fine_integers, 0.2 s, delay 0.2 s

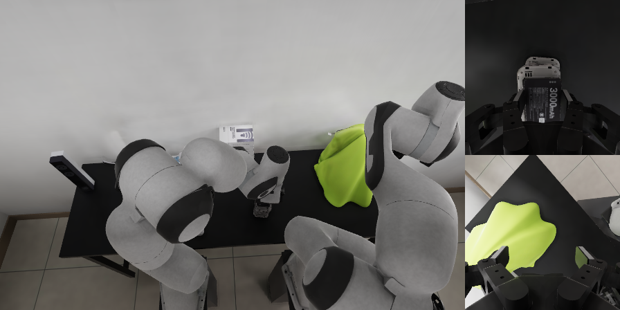R 241 -461 351, 2 -2 -100, -72 70 -3, 85. L 253 -91 90, -1 6 -100, 14 99 6, 46. Camera -169 33 1129, 52 -1 -85, -6 -100 -2
24115,-46112,35088,-12195,28828,-413,8496,25271,-9125,9041,-2109,-31160,-960,4569

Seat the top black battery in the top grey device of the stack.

24114,-46110,35084,-12176,28840,-413,8496,25418,-9522,8446,-2048,-31154,-888,568
